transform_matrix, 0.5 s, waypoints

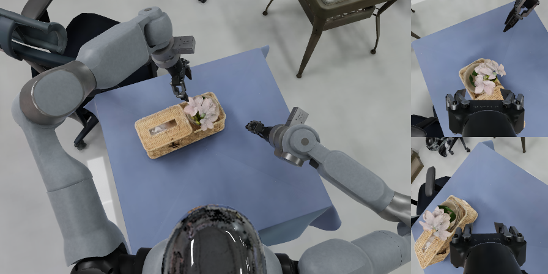R 471 -125 181, 47 31 -83, -28 -84 -47, 50. L 569 87 263, -1 -28 -96, -100 5 0, 81. Camera -28 8 1307, 38 2 -92, 4 -100 -1
right matrix: 0.837 -0.283 0.469 0.471 -0.454 -0.837 0.305 -0.125 0.306 -0.468 -0.829 0.181; gripper: 0.050
left matrix: -0.051 -0.999 -0.015 0.569 -0.959 0.054 -0.279 0.087 0.279 0.000 -0.960 0.263; gripper: 0.081

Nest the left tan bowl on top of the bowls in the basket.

done
